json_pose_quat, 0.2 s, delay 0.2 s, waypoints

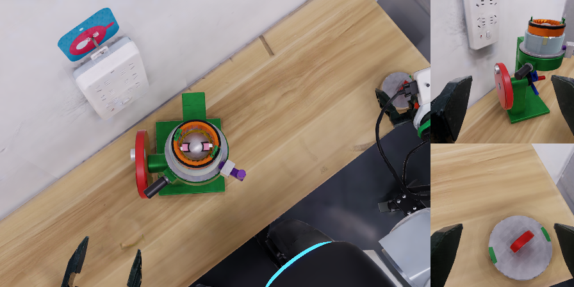R 182 -404 60, 79 -22 -58, -28 -96 -2, 79. L 226 167 244, 62 -78 -5, -78 -62 0, 70. Camera 127 59 1050, 17 -12 -98, -60 -80 0
{"right": {"position": [0.182, -0.404, 0.060], "rotation": [0.059, 0.879, -0.131, 0.456], "gripper": 0.079}, "left": {"position": [0.226, 0.167, 0.244], "rotation": [0.300, 0.653, -0.313, 0.621], "gripper": 0.070}}

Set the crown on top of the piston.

{"right": {"position": [0.162, -0.412, 0.050], "rotation": [0.076, 0.880, -0.166, 0.438], "gripper": 0.080}, "left": {"rotation": [0.300, 0.653, -0.312, 0.621]}}
